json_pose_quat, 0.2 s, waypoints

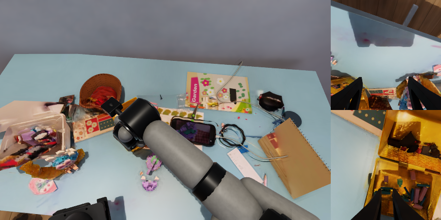R 496 142 55, 23 24 -94, 74 -67 0, 14. L 287 215 100, 34 8 -94, -25 97 0, 57. Camera 277 49 597, 49 -2 -87, -2 -100 1
{"right": {"position": [0.496, 0.142, 0.055], "rotation": [0.066, -0.900, -0.402, -0.155], "gripper": 0.014}, "left": {"position": [0.287, 0.215, 0.100], "rotation": [0.174, -0.122, 0.977, 0.020], "gripper": 0.057}}

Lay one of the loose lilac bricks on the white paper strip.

{"right": {"position": [0.496, 0.141, 0.052], "rotation": [0.071, -0.899, -0.402, -0.158]}, "left": {"position": [0.287, 0.215, 0.099], "gripper": 0.059}}
